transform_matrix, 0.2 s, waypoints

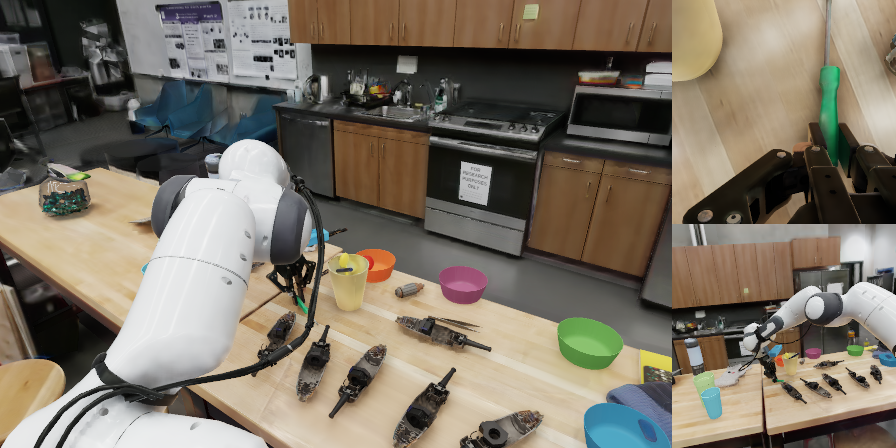R 621 294 14, -16 -30 -94, -88 48 0, 16. Camera -125 -305 676, 76 48 -43, 52 -85 -4
matrix: -0.447 -0.880 -0.163 0.621 -0.827 0.475 -0.299 0.294 0.340 0.001 -0.940 0.014; gripper: 0.016

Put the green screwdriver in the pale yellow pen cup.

matrix: -0.446 -0.880 -0.163 0.621 -0.827 0.475 -0.299 0.295 0.341 0.001 -0.940 0.017; gripper: 0.000
